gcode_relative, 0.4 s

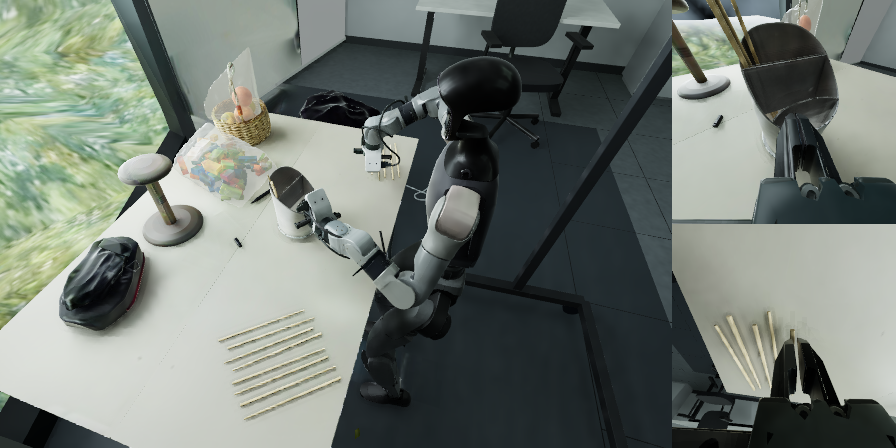R 246 -289 26, 1 -15 -99, 97 25 -3, 3. L 357 41 117, 76 -60 -22, -62 -79 1, 0. Camera 77 655 757, 21 -66 -72, -95 -30 0

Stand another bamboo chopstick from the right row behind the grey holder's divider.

T1 G91 G1 X6.2 Y59.0 Z78.5 A12.3 B-5.2 C-6.3 S0.0
T2 G91 G1 X0.0 Y-0.8 Z0.4
